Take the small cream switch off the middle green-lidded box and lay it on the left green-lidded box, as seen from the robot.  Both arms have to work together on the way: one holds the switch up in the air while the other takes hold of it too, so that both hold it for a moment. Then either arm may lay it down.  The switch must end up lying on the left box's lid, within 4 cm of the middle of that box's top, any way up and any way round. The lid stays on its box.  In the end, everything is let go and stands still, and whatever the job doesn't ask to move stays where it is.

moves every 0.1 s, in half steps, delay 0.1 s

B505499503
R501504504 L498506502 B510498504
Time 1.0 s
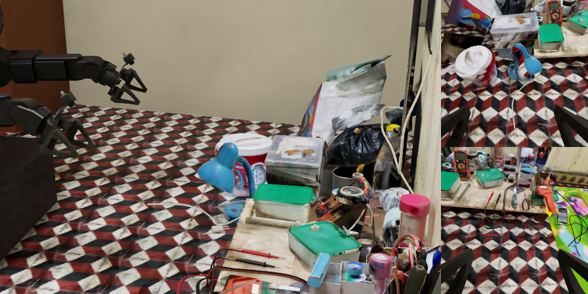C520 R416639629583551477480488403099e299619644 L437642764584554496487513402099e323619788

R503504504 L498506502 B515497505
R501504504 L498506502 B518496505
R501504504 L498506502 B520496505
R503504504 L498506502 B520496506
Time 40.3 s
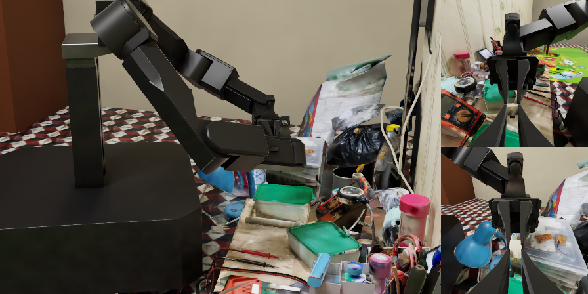C520 R541659703488504599599500512012e498625611 L541658704512504401401500488016e486618796

L500502500500500500517
L502504502
L502504502
L502504502
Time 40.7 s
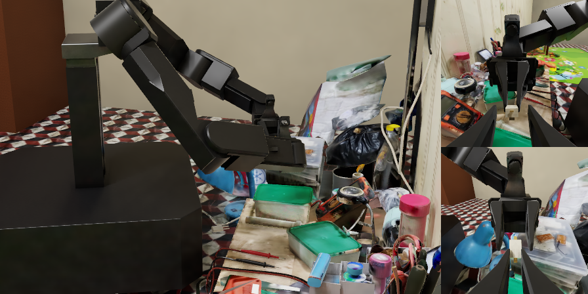C520 R541659703488504599599500512012e498625611 L541658704512503401401500488037e486618796

hold
L496502530
L493500560
L497504556
R504518500492512503490 L500500568506496501500
R506536501481524506490 L496486566
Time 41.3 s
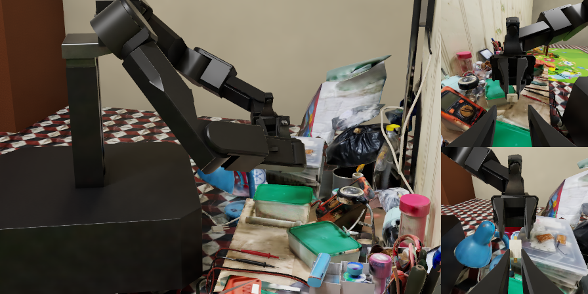C520 R542660703490506599599501510012e497625611 L540658711512503401401499488037e484617800

R498542498483528508490 L494478578
R493544493483526508490 L499480589
R499540492481528508490 L499476585
R503534494481528506490 L502472581
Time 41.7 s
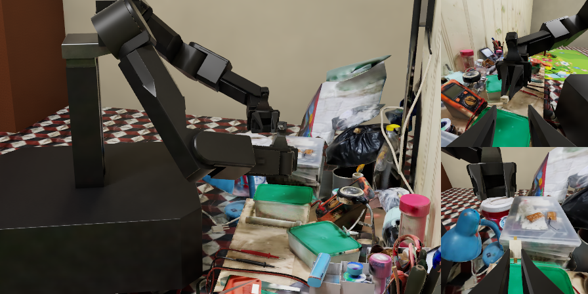C520 R543669705509521597599506490012e489631610 L537656724512503401401498488037e480613807

R499534494481526506490 L500470579
R499536494483526506490 L500472581
R501534494483528506490 L503480555e481484526
R498536500483528508490 L507488527e491494511
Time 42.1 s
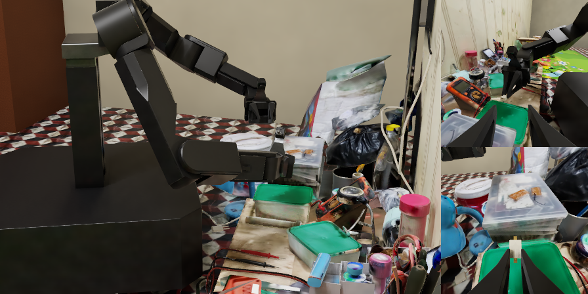C520 R546678702528537589594506468012e481636609 L536652737512503401401498488037e477609813

R493532511485526508490 L507490509
R494534513483524506490 L499500506
R495534507483524504490 L500502504
R496536503483526506490 L500500504
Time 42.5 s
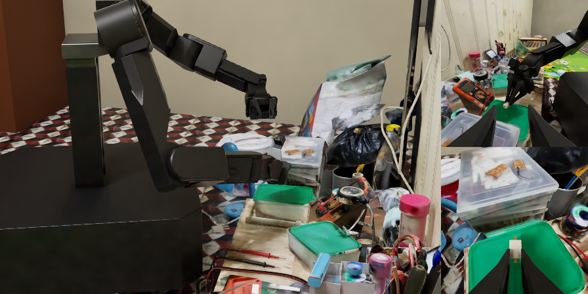C520 R547687702543551575585505448012e475642612 L537650739513503401401500487037e476608815

R494522503489516505490
R493516507494510503490
R502518498490514501490
R496522500490514503490
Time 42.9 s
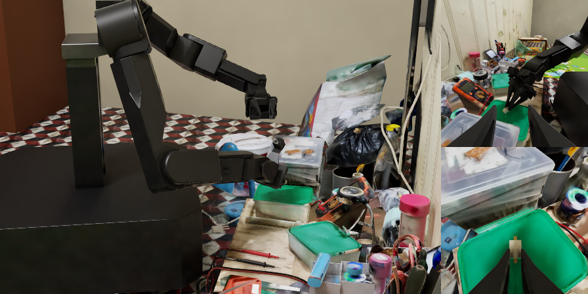C520 R547692702550558564578502437012e472645616 L537650739513503401401500487037e476608815

R489520505491510505490
R494508503496506501490
R498506502
R496512498
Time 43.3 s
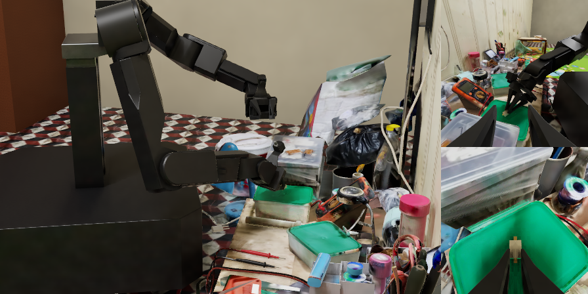C520 R547695703553562558573500432012e470647619 L537650738513503401401500487037e476608815

R496520498
R494524497
R495524495
R497516494
